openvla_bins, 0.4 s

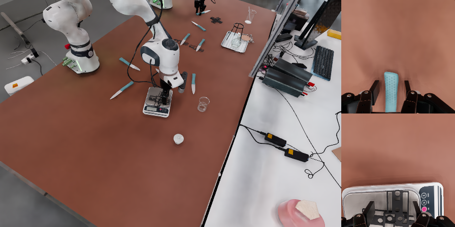R -27 -83 1042, -7 58 81, -18 79 -58, 66. L 268 -968 1764, -8 62 78, -59 -66 46, 46. Camera 848, 8 -59 -81

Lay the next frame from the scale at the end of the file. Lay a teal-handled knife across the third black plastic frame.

128 128 129 128 128 128 187 127 128 128 127 127 128 130
